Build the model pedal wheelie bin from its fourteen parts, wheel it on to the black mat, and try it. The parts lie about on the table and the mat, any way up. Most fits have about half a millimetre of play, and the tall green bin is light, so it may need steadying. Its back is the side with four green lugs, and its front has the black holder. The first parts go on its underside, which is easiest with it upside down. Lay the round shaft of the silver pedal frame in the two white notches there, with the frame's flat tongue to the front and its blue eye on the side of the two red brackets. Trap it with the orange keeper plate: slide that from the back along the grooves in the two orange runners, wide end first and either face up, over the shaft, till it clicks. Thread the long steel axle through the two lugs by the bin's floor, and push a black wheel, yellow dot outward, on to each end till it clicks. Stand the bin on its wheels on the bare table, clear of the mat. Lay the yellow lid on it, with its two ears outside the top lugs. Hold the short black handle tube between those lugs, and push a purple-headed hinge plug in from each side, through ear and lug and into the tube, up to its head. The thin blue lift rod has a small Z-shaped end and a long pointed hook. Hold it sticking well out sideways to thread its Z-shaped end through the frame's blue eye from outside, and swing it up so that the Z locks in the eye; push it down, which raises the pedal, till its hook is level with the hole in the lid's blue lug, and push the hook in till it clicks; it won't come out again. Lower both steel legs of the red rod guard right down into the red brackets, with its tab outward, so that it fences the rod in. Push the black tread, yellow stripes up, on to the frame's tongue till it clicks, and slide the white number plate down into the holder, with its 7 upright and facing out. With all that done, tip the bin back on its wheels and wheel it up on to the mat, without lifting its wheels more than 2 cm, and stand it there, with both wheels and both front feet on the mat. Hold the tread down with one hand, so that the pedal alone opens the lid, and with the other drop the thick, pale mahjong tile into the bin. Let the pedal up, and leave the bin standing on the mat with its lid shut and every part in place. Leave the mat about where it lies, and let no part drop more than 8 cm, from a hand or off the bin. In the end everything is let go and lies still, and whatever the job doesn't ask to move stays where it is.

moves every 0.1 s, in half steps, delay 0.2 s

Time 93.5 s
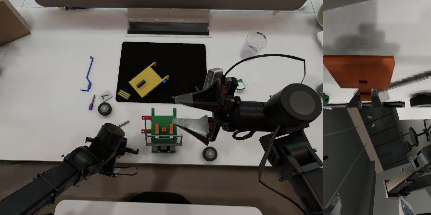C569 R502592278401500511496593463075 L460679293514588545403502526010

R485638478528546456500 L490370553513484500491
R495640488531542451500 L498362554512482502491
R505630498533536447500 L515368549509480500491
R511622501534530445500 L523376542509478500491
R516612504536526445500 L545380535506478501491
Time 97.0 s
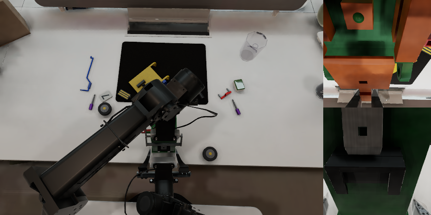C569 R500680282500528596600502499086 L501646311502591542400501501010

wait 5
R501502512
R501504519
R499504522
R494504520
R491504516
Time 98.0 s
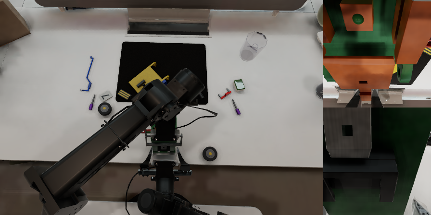C569 R502681284502528596600501497086 L501647311502591542400501501010

R491502516
R491502516
R493502517
R492502511
R493500505499494502460
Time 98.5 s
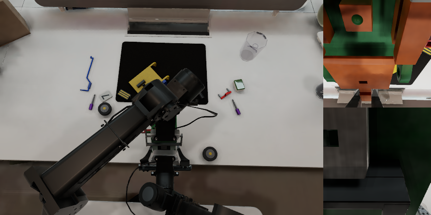C569 R502682288502528596600501497086 L501647311502591542400501501010

R492498502499496502460
R497498501500498500460
R497498501500498500460
R496498503500498500460
R497498501
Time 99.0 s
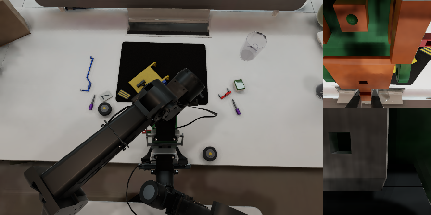C569 R501682288501528596600502499076 L501647311502591542400501501010

R496500500
hold
hold
L498500499
L496502498502496501491
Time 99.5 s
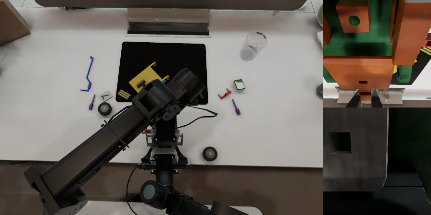C569 R501682289500528596600501499076 L501647311502591542400501501010

hold
L501496503
L504492500
L504492497
L503496495
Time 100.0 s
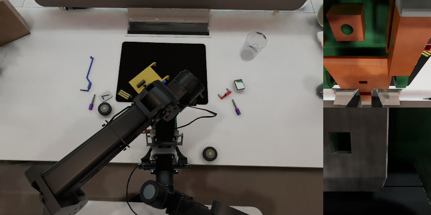C569 R501682289500528596600501499076 L500648311500591542400500499010

L501496494
L501494494
L501494494
L500496491
L500496487
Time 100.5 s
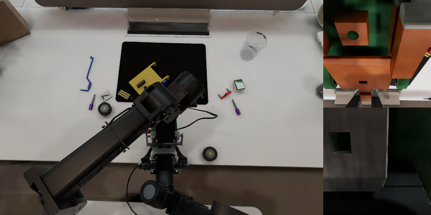C569 R501682289500528596600502499076 L500648310500591542400500499010

L502496488
L502498488
L503500490
L503500490
L503500490
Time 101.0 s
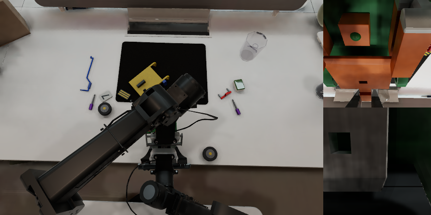C569 R500682288500528596600502500076 L500647310499590544400500498010

L503502490
L502502492
L502502492
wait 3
L501502482
L501502469
L503502474
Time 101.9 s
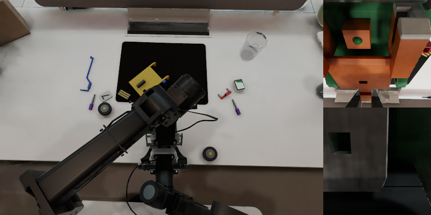C569 R500682288500528596600502500076 L500647308500590543400501499010

L500500484
L499500481498498499491
L500500479
L500502479
L502502479
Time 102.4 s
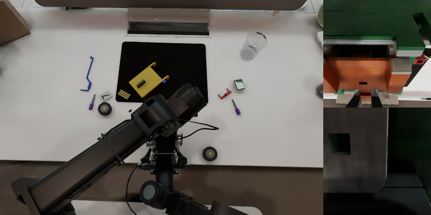C569 R500682288500528596600502500076 L500647303500590543400501498010

R501500503 L502502479
L503502481
L504502484
R500500504 L502502488
L502502488
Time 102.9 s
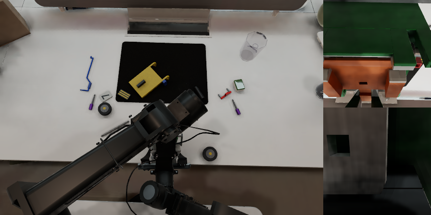C569 R500682288500528596600502500076 L500647301500590544400501498010

L504502488
L503502490
R501500498 L502502492
R502500496 L502502496496502500491
R502500496 L501502498
R502500496
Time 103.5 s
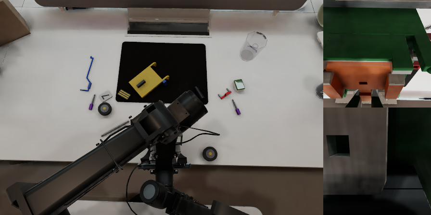C569 R500682289500528596600502500076 L500647300500590543400501498010

R502500496
R502500496
R502500496 L501502503
R504500497
R504500497
hold
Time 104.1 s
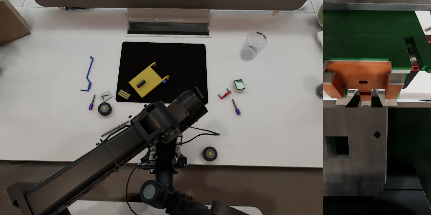C569 R500682289500528596600502500076 L500647300500591542400501498010

hold
hold
L499502502499500502514
L499502502499500502506
hold
L498494512508498502500
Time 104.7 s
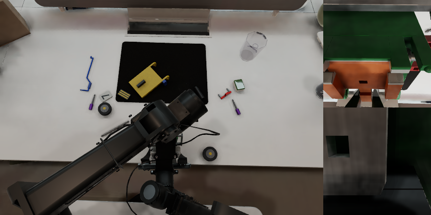C569 R500682288500528596600502500076 L500648298501592538400501500018

L498492512509496500500
L499494511506498501500
L500496504
L499476493
L499458481
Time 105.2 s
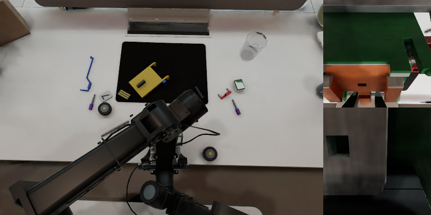C569 R500682288500528596600502500076 L500647300500591541400500499016

L497446476500496496500
L491444475498492495500
L466434491495478479500
L445426505493468467500
L421442517487456461508
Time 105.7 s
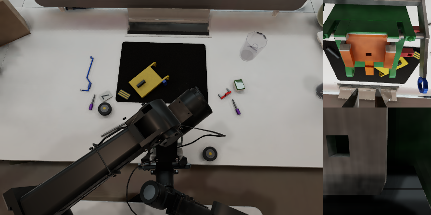C569 R500682288500528596600502500076 L500635296503591542400506495016

L410464520481452463508
L407498516476452464506
L407514513473450465500
L411526509473450465500
L417534507475450466500
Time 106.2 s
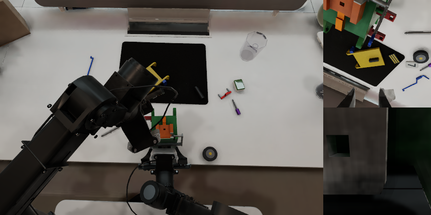C569 R501682288500528596600502500076 L478629300513594533414527456024

L422544501475450466500
L427550497476450464500
L434556492479450464500
L439560490479450464500
L447564490480450465500
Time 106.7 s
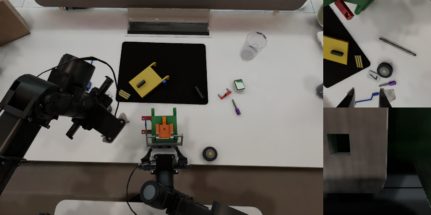C569 R501682288500528596600502500076 L457641299524595521448531421024

L450566487481448463500
L459568483482448461500
L466568484484448462500
L475570484484448462500
L479570484487448461500
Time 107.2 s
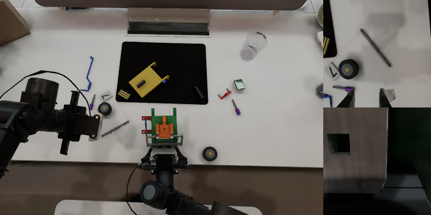C569 R501682288500528596600502500076 L444658294538591519492523403024

L490568490487448461500
L497566494489450460500
L507554504492456464500
L513544509493460467500
L520526518496470473500
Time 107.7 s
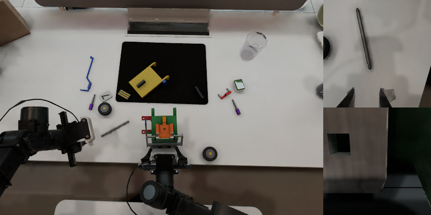C569 R501682288500528596600502500076 L441676290550583526536508407024

L521520516495478479500
L518506514499490486500
L512500507500496491500
L509496500501500494500
L507496499501500494500
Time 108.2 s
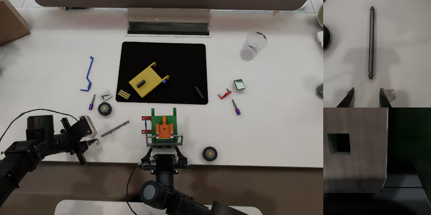C569 R501682288500528596600502500076 L443681293554578533551501414024

L507496499
L509494500
L506496501
hold
hold
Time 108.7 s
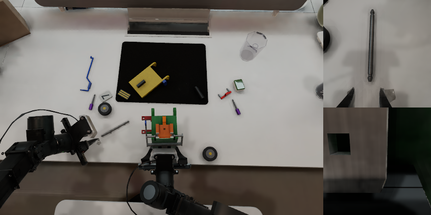C569 R501682288500528596600502500076 L444680293555577533551501414024

hold
hold
L507514504
L513526509
L513526509
L510520512
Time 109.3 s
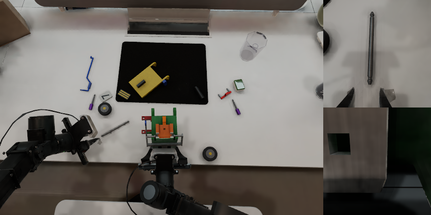C569 R501682288500528596600502500076 L445682293556576533550500414024

L508518511
L504520509
L502518508
L502512505
L502512505
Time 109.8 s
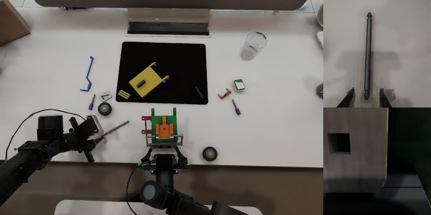C569 R501682288500528596600502500076 L448686295557575533550500414024

L503514506
L503516506
L499510506500500504476
L495508502498498504476
L491508500497498505488
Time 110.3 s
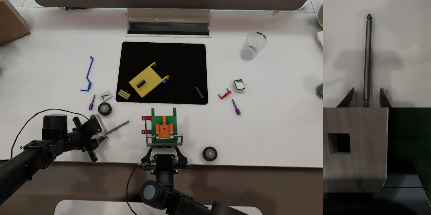C569 R501682288500528596600502500076 L450687296558575533550500413013

L491508500497498505494
L492508498499498506494
L492508498499498506494
L492508498499498506494
L494508499
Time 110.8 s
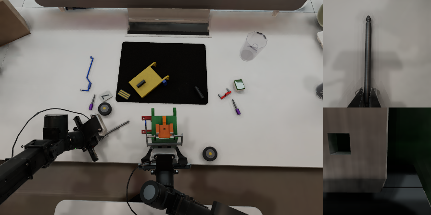C569 R501682288500528596600502500076 L451687296558575533550500413007

L494508499
L493506501
L491506500
L494506499
L494506499
L494506499
L494506499
L494506499
L494506499
L494506499
L494506499
L493478501
L492452502501500503494
L494416520506514501494
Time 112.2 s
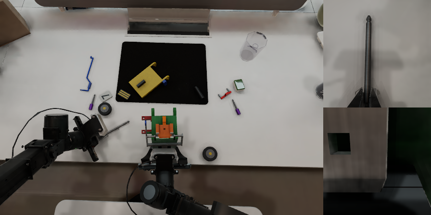C569 R501682288500528596600502500076 L449687296555577533550501414007

L504388539516530495494
L529370547524544493494
L556366539525554491494
L583376524524558488494
L598388507521558486494
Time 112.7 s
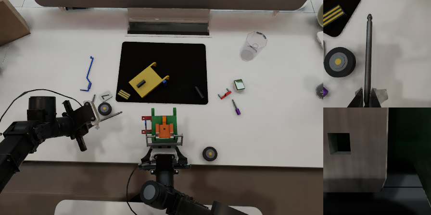C569 R501682288500528596600502500076 L447667305552579532534515407007

L593412487516548486494
L584428475514540487494
L570448476509526487494
L561456487508516486494
L541466495506508485494
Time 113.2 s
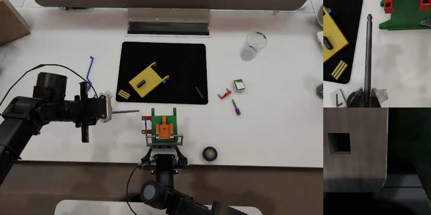C569 R501682288500528596600502500076 L462654304559578522504524403007

L530470500504506484494
L521470502504506484494
L522470501504506484494
L521472500504506484494
L521474500502506483494
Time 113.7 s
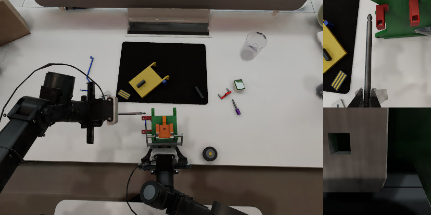C569 R501682288500528596600502500076 L464653303559578521501525403007

L521474500502506483494
L515480497502504488494
L508488498501502494494
L505494498
hold
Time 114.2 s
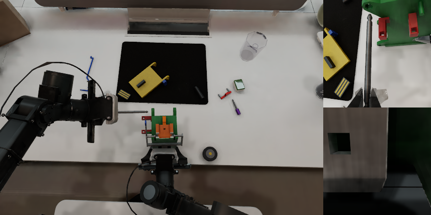C569 R501682288500528596600502500076 L467650303564574521501527404007

hold
hold
hold
L506500501
L510500503499500497494
L507502504
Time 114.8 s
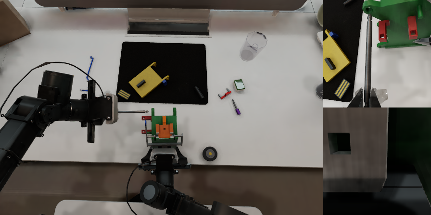C569 R501682288500528596600502500076 L467649303565573521501526404007

L503504504
L502504501
L504504500
L506504501
L506504501
